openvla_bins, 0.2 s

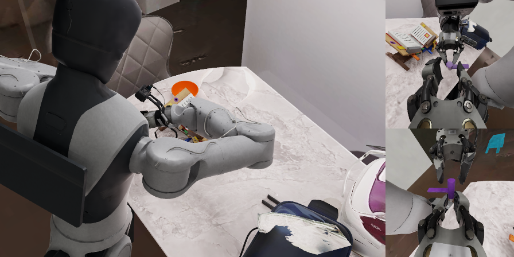R -226 -21 1642, -96 10 27, 20 -42 88, 14. L -250 -60 1629, 93 37 -2, -20 43 -88, 33. Camera 1398, 0 -69 -72

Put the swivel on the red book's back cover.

128 128 128 128 128 128 0 130 129 128 128 128 128 71
